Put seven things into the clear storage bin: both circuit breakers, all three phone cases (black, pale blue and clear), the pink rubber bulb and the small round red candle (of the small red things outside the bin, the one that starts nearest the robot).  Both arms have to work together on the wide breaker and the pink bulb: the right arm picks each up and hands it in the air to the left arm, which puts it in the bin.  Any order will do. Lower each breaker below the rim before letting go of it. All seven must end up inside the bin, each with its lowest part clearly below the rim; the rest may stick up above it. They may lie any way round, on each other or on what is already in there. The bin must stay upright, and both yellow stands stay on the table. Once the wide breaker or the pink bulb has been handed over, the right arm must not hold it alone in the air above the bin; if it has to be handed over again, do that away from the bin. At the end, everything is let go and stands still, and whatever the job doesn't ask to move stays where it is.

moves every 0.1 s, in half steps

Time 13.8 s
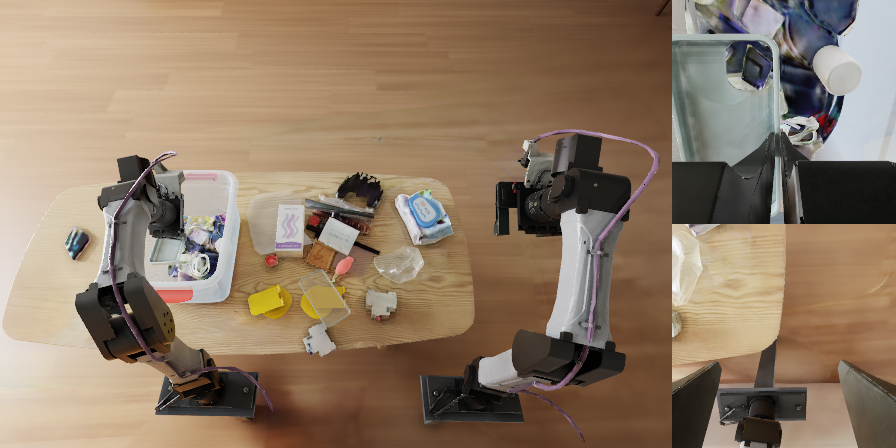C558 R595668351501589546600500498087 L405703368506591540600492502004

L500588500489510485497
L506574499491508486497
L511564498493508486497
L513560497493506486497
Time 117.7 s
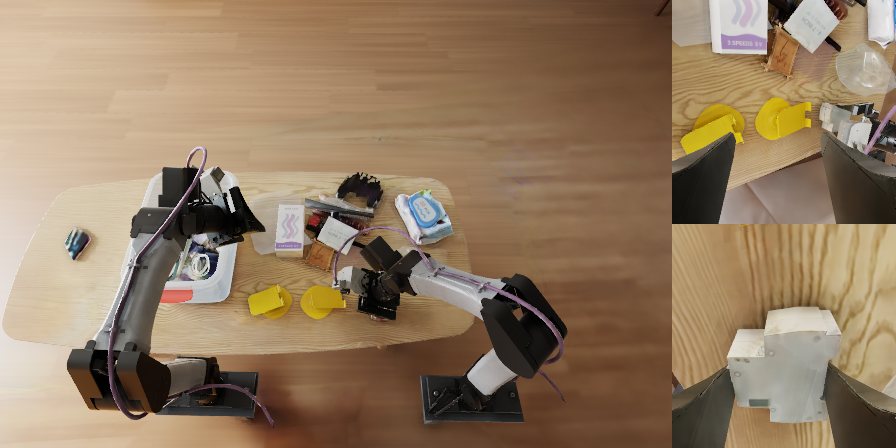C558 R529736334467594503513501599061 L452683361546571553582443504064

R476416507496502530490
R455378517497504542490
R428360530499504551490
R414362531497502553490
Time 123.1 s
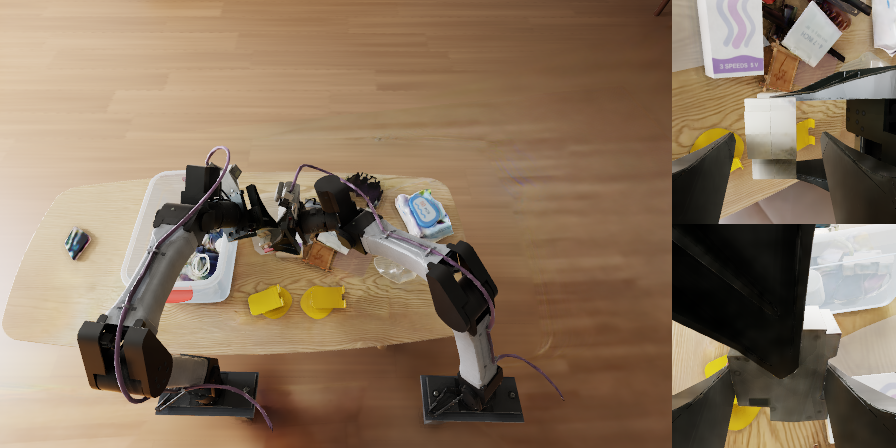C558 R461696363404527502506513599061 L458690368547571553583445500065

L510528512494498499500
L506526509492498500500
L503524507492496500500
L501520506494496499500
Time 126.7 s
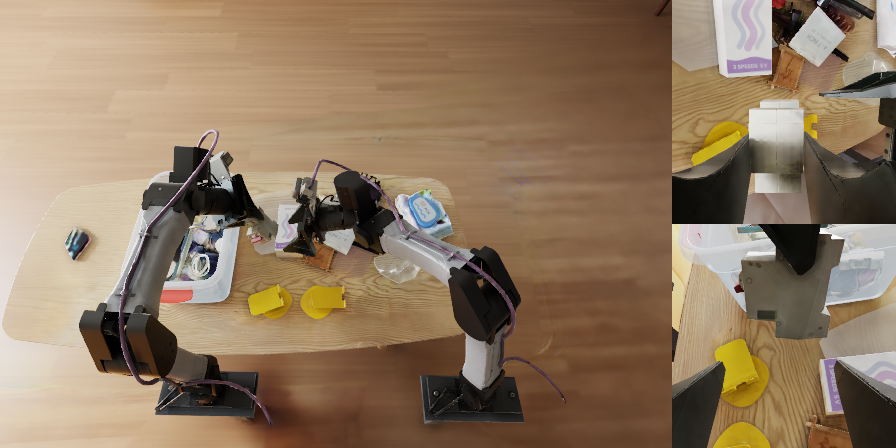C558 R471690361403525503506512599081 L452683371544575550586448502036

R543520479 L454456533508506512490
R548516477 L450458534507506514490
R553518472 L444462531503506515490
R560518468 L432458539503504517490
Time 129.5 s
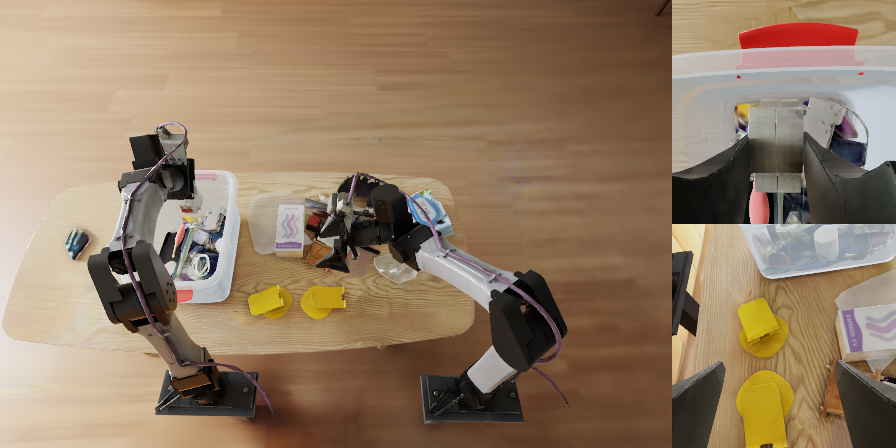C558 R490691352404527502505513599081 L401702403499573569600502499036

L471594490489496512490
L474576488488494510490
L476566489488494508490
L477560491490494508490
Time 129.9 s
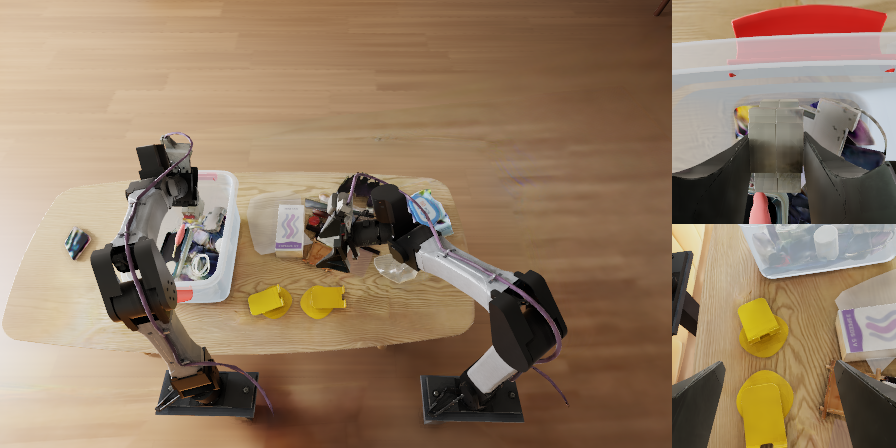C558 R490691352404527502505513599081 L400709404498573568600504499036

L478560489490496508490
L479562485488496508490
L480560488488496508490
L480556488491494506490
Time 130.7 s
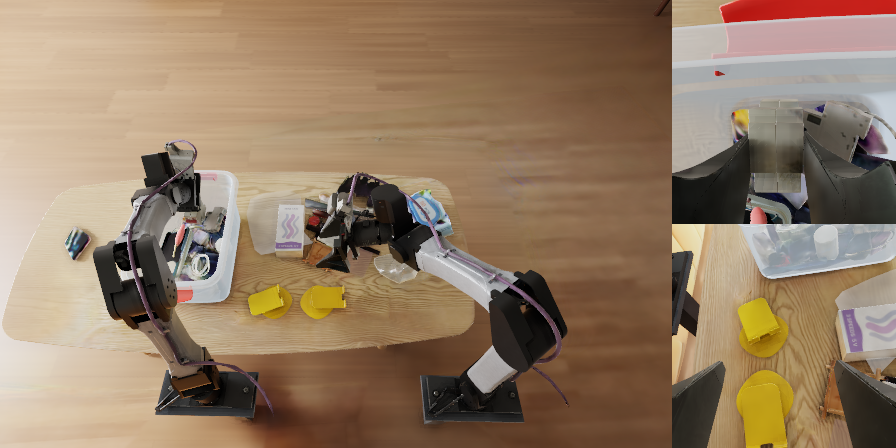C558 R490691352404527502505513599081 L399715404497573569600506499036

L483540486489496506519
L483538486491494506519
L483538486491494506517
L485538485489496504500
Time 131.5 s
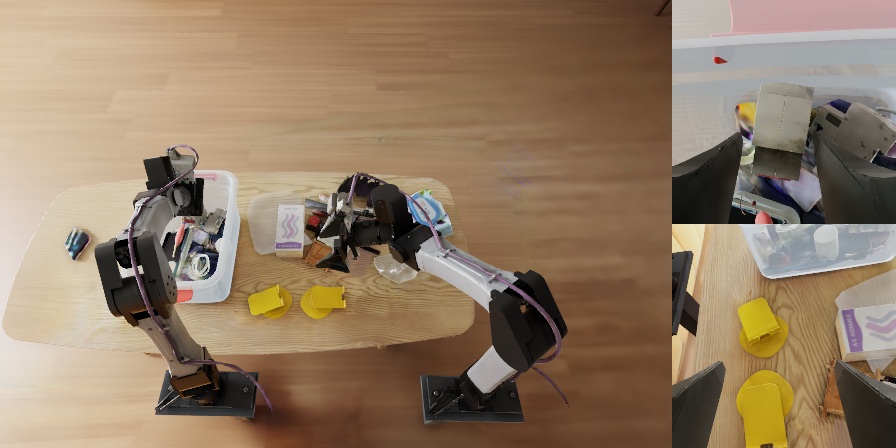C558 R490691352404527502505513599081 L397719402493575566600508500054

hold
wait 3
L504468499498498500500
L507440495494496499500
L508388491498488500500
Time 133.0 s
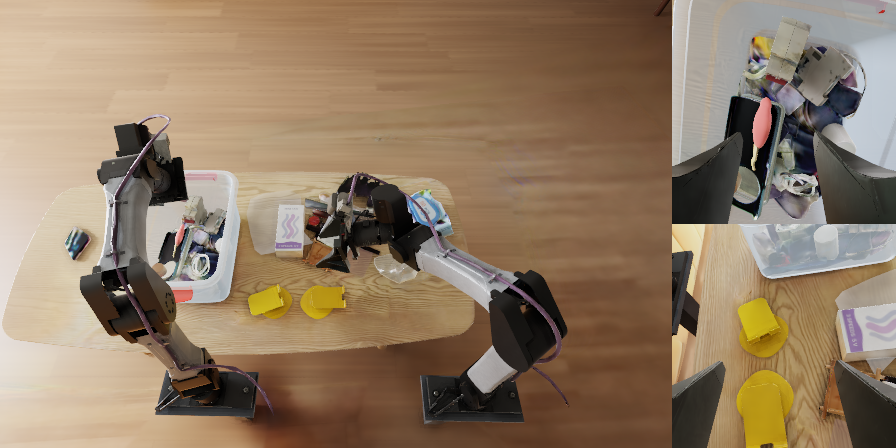C558 R490691352404527502505513599081 L399688387487582556598501521054

L505440503518492500500
L507456506514494501500
L507456506512496501500
L505456505512496501500
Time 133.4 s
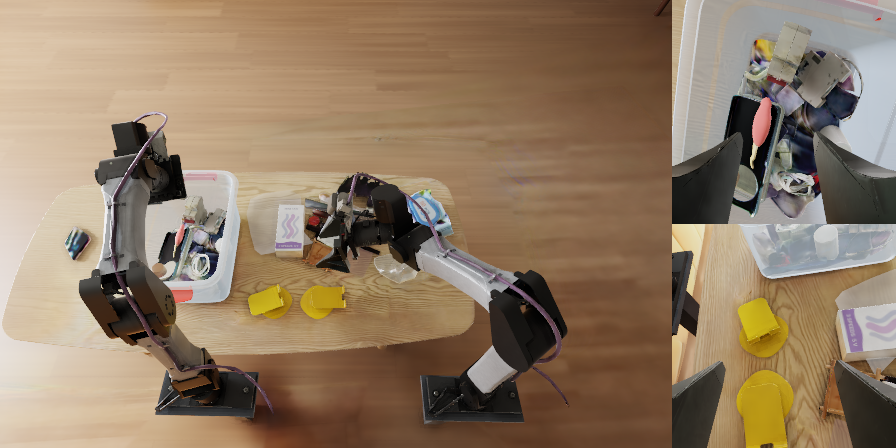C558 R490691352404527502505513599081 L399686388486581557597500523054

L507460506512498501500
L508470502510500502500
L506480501506500501500
L502488502
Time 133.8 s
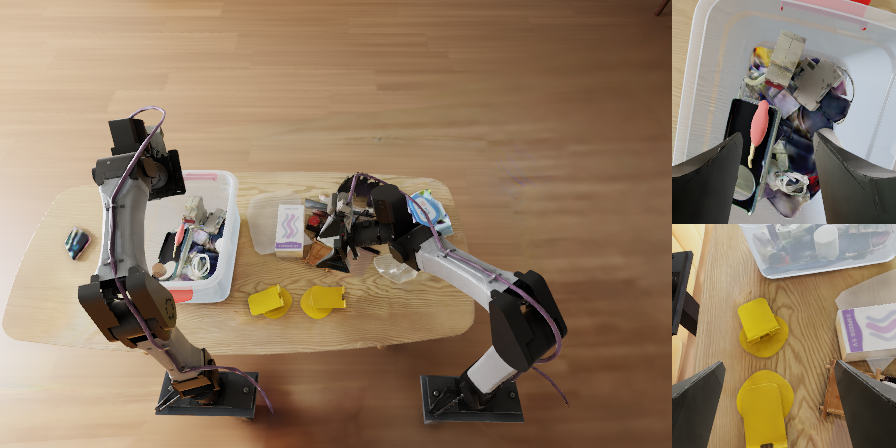C558 R490691352404527502505513599081 L400681388485578560597500524054

L500496502
hold
hold
hold
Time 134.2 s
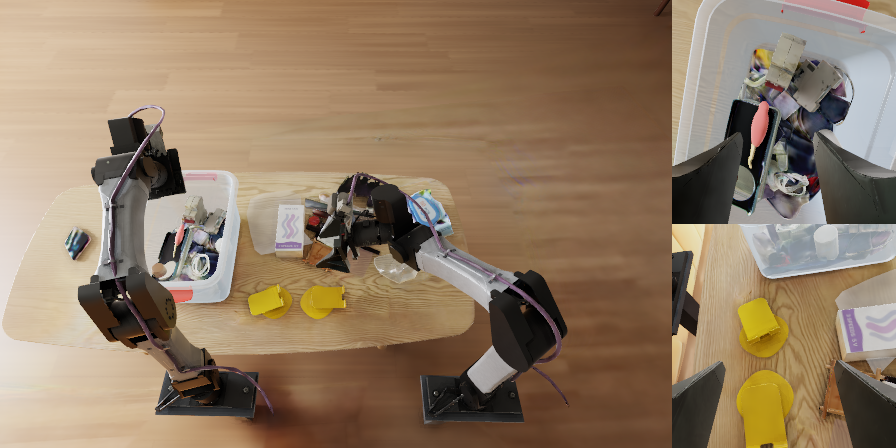C558 R490691352404527502505513599081 L400681388485578561597500524054

hold
hold
hold
hold
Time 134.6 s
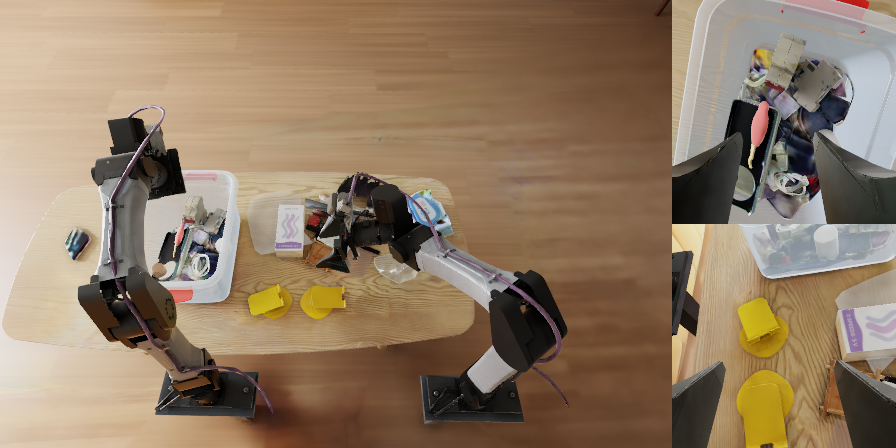C558 R490691352404527502505513599081 L400681388485578561597500524054

hold
hold
hold
hold
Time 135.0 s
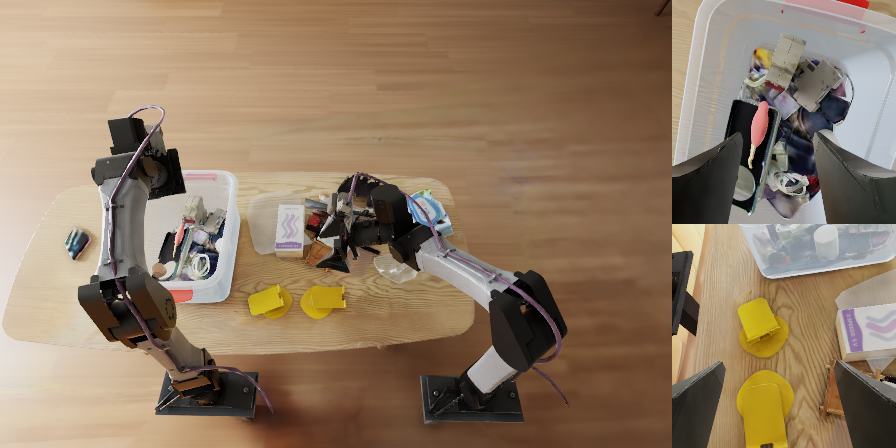C558 R490691352404527502505513599081 L400681388485578561597500524054

done
